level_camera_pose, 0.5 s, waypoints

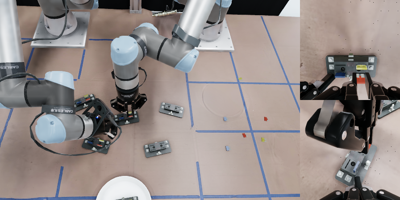R -88 778 341, 47 78 42, 66 0 -75, 0. L -33 750 374, 4 99 -16, 97 0 24, 16. Camera 798, 5 86 50, 100 -6 0
R478694335547578542566500425000 L492688343504599484597500524016

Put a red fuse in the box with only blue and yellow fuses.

L492689344504599485597499524000
